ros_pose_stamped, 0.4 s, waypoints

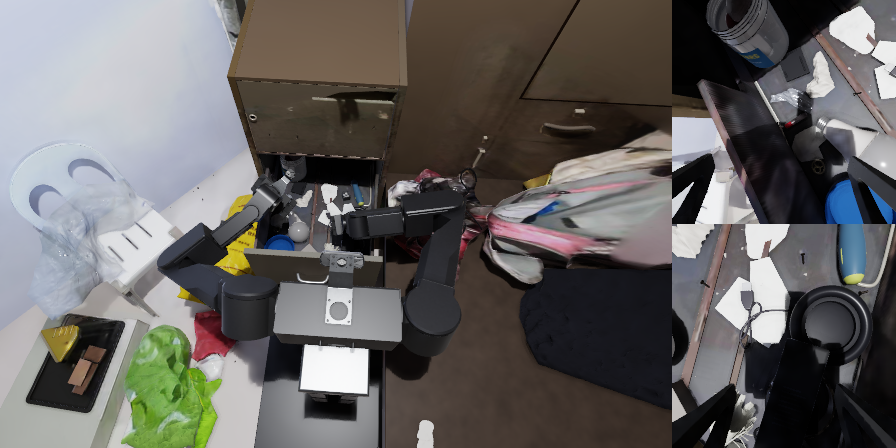R 406 -9 115, 42 13 -90, 26 -97 -2, 73. L 452 233 205, 58 -1 -82, -49 -80 -34, 99. Camera -197 -2 1278, 46 2 -89, 7 -100 1
right_pose: {position: {x: 0.4057, y: -0.0092, z: 0.1150}, orientation: {x: -0.967, y: -0.125, z: -0.221, w: 0.037}}
right_gripper: {position: 0.0729}
left_pose: {position: {x: 0.4523, y: 0.2331, z: 0.2055}, orientation: {x: -0.903, y: 0.303, z: -0.290, w: 0.092}}
left_gripper: {position: 0.0992}

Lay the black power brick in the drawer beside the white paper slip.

right_pose: {position: {x: 0.4025, y: -0.0114, z: 0.1091}, orientation: {x: -0.967, y: -0.127, z: -0.216, w: 0.031}}
right_gripper: {position: 0.0726}
left_gripper: {position: 0.0989}
